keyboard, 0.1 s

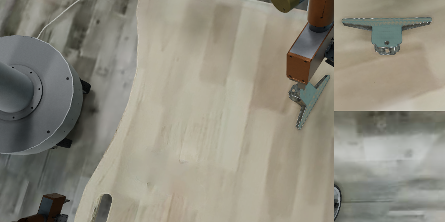R -412 1147 -186, 13 99 -1, -25 2 -97, 84. L 332 598 215, 36 90 -24, -58 1 -82, 84. Camera 748, 0 98 19, 100 0 0

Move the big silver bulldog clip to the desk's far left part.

esc
